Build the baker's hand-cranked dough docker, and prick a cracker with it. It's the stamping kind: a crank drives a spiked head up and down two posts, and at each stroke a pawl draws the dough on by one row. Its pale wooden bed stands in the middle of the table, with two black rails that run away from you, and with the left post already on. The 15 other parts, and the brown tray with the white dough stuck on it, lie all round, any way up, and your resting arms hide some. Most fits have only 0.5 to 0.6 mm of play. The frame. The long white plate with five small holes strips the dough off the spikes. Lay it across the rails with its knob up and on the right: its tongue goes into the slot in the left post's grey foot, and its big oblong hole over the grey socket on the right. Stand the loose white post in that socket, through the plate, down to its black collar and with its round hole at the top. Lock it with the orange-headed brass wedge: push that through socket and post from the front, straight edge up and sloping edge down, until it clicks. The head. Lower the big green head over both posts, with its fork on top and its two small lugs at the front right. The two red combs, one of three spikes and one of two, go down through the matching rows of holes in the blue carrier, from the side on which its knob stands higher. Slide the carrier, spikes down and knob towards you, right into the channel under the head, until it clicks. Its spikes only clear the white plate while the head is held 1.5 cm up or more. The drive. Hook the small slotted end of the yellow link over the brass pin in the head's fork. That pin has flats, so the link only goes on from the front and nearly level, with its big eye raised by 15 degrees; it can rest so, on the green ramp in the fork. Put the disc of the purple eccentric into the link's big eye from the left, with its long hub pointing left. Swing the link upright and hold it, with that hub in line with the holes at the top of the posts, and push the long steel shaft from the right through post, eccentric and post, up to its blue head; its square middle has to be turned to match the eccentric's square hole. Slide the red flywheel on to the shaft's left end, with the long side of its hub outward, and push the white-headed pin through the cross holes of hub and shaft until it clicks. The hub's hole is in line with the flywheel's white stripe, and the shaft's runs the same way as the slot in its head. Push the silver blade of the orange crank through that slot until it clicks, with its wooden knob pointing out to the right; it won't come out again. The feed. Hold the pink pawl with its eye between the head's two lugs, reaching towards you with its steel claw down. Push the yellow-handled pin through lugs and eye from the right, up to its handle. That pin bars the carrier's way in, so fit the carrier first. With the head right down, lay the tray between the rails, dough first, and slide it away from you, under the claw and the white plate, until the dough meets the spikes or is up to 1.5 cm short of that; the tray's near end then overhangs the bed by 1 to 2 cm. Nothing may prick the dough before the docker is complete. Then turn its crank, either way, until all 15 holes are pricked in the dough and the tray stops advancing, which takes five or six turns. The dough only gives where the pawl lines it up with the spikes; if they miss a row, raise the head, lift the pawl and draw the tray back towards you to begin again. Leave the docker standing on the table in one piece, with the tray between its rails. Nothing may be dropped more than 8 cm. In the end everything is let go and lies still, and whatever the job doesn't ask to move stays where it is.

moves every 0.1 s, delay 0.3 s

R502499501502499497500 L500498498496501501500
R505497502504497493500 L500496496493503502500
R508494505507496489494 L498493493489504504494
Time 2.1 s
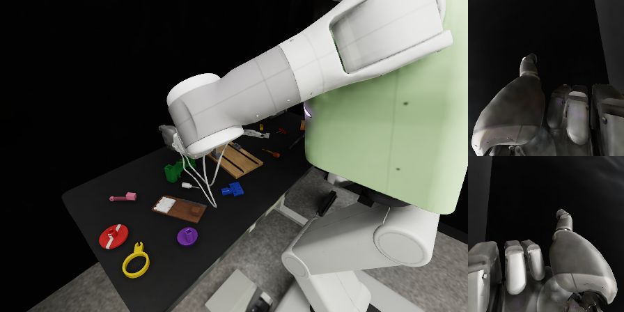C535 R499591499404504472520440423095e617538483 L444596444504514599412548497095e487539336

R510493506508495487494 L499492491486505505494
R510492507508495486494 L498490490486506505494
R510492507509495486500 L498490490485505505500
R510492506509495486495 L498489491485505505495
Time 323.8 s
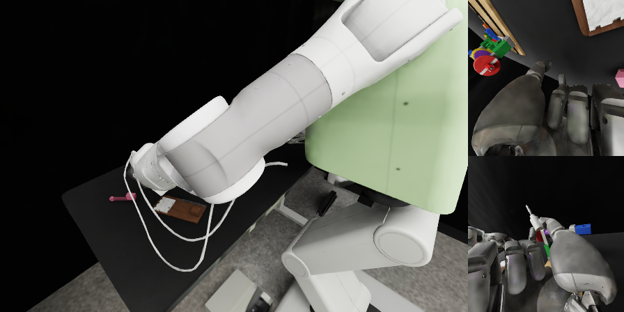C535 R508589439420445523551458575016e629563463 L430622393512589543402505517029e492540311

L490499491497499503500e500500501
hold
hold
hold
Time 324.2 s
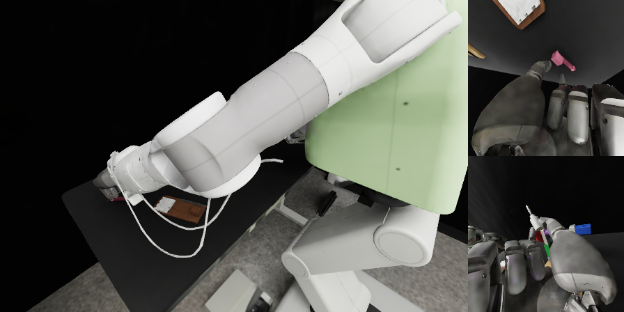C535 R508589439420445523551458575016e629563463 L412623378492596525401490505029e491539312

hold
R498498497501499500490e498500501
R493493489505495501490e493499503
R487487478510490503490e485497505
R483482469515486505490e478495508
R481480462520483506490e472492511
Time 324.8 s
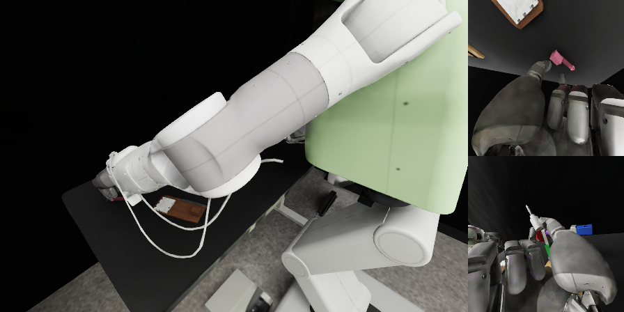C535 R508588437420444520549457575015e628563464 L412623377492596525401490505029e491539312

R481481456525480506490e467488512
R483483453530478507490e463483514
R486489455534478508490e460477514
R488497461538479508490e459472514
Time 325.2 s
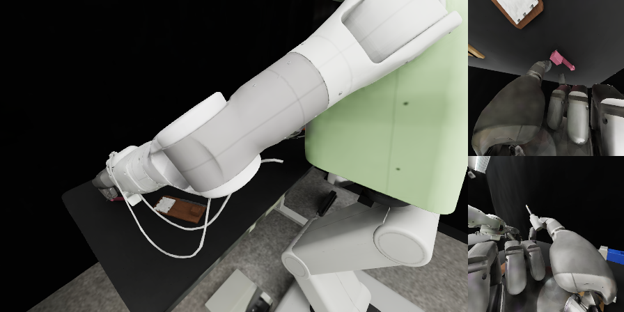C535 R501581422423438485535440572015e618559468 L412623377492596525401490505029e491539312

R490504471542480509490e460466513
R490510484545481509490e461460511
R487513499547484510490e463456509
R483512514548486512490e466452506
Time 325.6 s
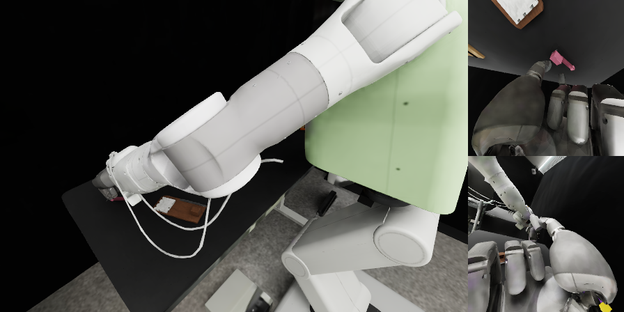C535 R496580403445455430524411539015e601549473 L412623377492596525401490505029e491539312

R479508528548489512490e470450503
R476502540547492513490e476450500
R474493547544493514490e480451497
R473485549540494514490e484453495
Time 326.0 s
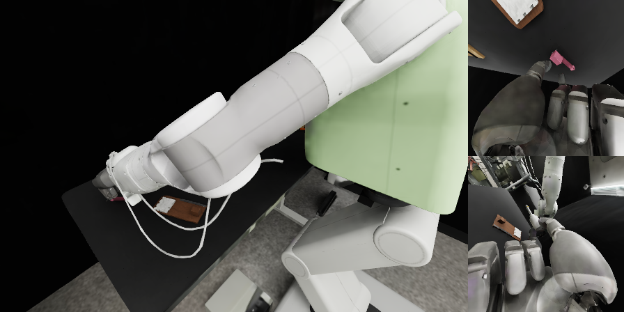C535 R490586405468512406537410476015e586530477 L412623377492596525401490505029e491539312

R474478548535496513490e488458493
R476474543530497511490e492464493
R480475535525498510490e495471493
R486479525518499508490e497479494
